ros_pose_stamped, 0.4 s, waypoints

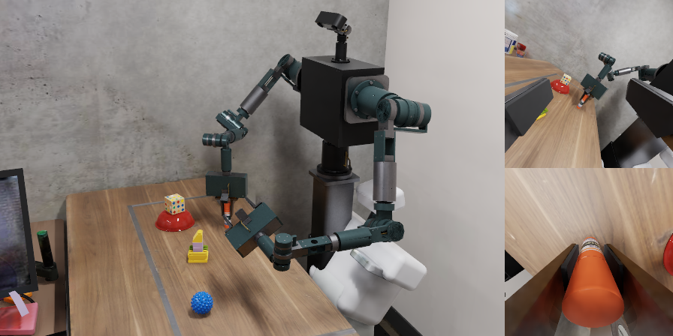R 406 -78 66, 0 0 -100, 86 -50 0, 25. L 480 272 236, 10 -99 14, -82 -1 57, 80. Camera 944 1675 914, -32 -88 -34, -94 34 0
right_pose: {position: {x: 0.4056, y: -0.0783, z: 0.0661}, orientation: {x: -0.867, y: -0.498, z: 0.002, w: 0.001}}
right_gripper: {position: 0.0252}
left_pose: {position: {x: 0.4801, y: 0.2717, z: 0.2356}, orientation: {x: 0.597, y: -0.272, z: 0.382, w: 0.651}}
left_gripper: {position: 0.0800}

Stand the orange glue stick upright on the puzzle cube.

right_pose: {position: {x: 0.4808, y: -0.1241, z: 0.1629}, orientation: {x: -0.867, y: -0.498, z: 0.000, w: 0.002}}
right_gripper: {position: 0.0099}
left_pose: {position: {x: 0.4802, y: 0.2718, z: 0.2354}, orientation: {x: 0.598, y: -0.271, z: 0.382, w: 0.651}}
left_gripper: {position: 0.0792}
